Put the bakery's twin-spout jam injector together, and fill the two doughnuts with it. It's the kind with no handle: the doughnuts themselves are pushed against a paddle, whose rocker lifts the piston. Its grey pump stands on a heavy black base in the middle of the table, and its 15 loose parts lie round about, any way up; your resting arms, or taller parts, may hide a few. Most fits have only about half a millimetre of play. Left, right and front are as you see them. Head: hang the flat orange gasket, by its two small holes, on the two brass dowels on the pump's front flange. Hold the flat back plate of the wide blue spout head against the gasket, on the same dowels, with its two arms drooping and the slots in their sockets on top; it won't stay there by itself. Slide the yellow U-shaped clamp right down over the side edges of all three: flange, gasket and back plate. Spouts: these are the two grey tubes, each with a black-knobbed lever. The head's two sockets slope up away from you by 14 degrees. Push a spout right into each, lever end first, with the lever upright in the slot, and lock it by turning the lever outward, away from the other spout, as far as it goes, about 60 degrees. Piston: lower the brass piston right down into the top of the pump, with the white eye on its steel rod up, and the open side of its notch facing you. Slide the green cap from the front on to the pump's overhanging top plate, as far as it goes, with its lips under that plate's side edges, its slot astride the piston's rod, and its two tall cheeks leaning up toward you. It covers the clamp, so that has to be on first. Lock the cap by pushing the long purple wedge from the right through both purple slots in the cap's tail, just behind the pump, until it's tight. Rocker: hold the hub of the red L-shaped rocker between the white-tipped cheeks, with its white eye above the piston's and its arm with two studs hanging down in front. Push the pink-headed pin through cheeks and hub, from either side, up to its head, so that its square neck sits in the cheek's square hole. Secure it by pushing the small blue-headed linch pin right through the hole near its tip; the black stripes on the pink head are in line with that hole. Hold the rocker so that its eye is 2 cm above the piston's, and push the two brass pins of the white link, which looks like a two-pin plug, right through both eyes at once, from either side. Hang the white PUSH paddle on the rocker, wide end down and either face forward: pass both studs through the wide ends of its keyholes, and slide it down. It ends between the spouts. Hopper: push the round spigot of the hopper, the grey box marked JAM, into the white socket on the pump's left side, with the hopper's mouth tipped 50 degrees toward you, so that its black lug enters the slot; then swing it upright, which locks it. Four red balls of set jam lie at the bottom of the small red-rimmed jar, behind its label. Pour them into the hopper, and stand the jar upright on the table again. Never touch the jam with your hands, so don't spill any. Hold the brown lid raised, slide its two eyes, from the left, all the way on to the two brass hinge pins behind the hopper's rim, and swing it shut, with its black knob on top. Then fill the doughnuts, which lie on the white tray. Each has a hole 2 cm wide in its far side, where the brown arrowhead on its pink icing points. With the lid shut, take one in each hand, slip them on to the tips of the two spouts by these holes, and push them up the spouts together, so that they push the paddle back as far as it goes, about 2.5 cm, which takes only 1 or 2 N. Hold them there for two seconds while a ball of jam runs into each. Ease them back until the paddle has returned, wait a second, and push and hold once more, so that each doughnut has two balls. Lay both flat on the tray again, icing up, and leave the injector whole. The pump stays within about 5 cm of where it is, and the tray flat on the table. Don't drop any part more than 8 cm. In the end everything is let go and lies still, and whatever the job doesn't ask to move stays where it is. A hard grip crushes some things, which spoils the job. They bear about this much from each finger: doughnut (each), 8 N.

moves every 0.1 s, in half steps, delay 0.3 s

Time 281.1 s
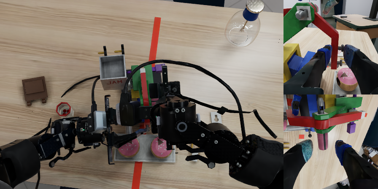C571 R502673306486590542495457590033e558642259 L499691298598486511511502401019e426654261

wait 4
R503478488500500500508
R505456477500500500508
R515462486503510508505
R526480497505520511500e538462494
R530502497502528518500e538472478
R532510500502530520500
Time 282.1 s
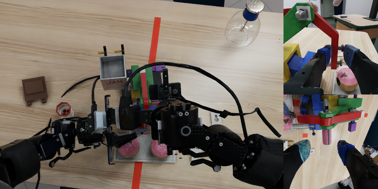C571 R502669303485590542496458590040e560639259 L499691298598486511511502401019e426654261

R530524499500532520500
R528528497501534522500
R523536493501534522500
R525540493502534520500
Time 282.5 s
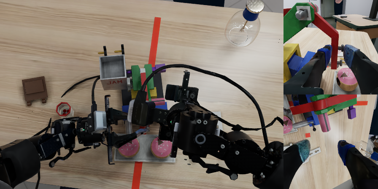C571 R509669303483587546519457588040e566635254 L499691298598486511511502401019e426654261

R523546491500532520500
R525550491500534520500
R527552489500536520500
R526552485500534520500
